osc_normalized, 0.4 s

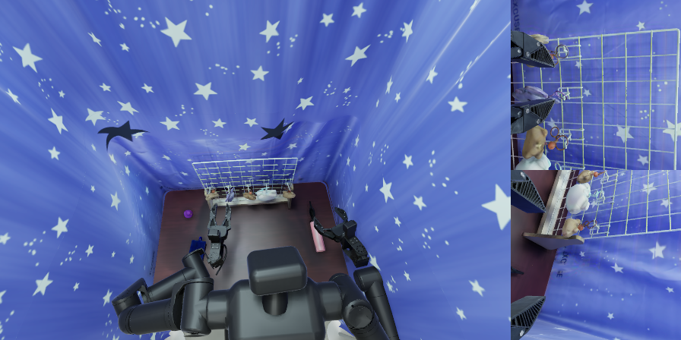R 371 -276 255, 87 35 -34, 37 -93 0, 108. L 419 202 258, 100 -7 -7, -7 -100 -1, 48. Camera 7 35 1316, 49 0 -87, -5 -100 -2

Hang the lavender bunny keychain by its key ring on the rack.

done
